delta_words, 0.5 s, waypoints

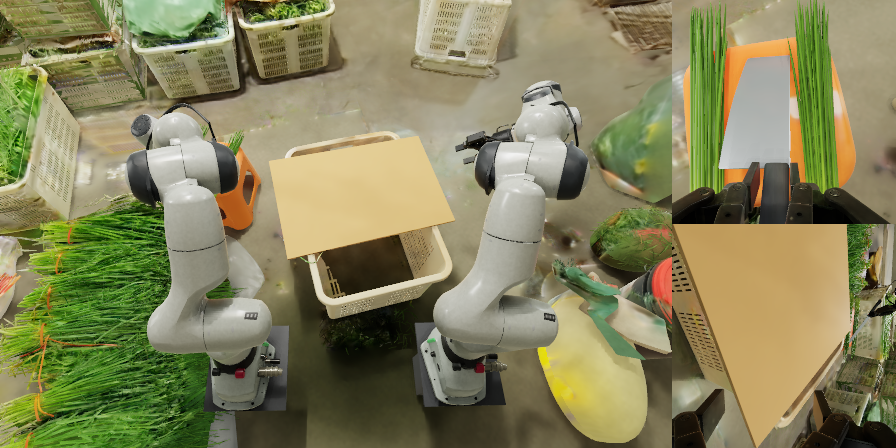R 434 1075 826, -82 57 6, -57 -82 5, 76. L -512 1170 860, 10 94 32, 96 -1 -27, 29. Camera 1205, 0 89 46, 100 0 0

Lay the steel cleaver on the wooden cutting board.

R right 0 close 1 L up 62 away 36 tipnear 17 tipleft 5 close 29
